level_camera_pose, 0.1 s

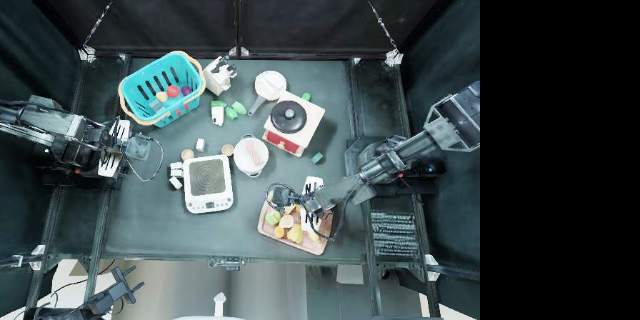R 201 831 81, 3 100 2, -18 3 -98, 34. L -305 725 209, 25 97 -5, 19 0 98, 63. Camera 876, -1 96 27, 100 1 0
R550708270503600502482503402034 L424681302525597495519500598063

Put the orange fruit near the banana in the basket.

R542694275496600502481501402000
